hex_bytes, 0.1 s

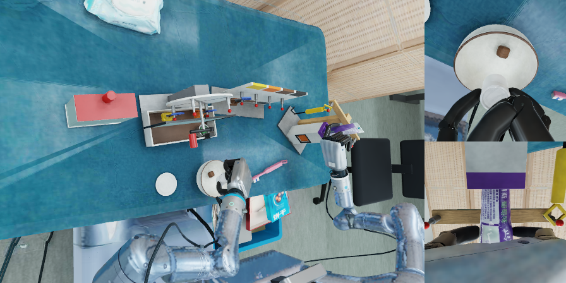R 913 578 95, 61 16 78, -79 0 62, 39, tips -9 95 118, -25 126 143, -25 80 84, -39 82 69, -57 80 61. L 503 697 -60, 23 93 -30, 79 0 61, 30, tips 27 93 115, 56 117 140, 46 80 85, 53 84 62, 67 80 48. Camera 797, 55 83 6, 83 -55 0

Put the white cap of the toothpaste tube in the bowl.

82E7FD806800800800FFF800800800800800800800800800800800800800800800800800800800800800FFF800800800800800800800800800800800800800800800
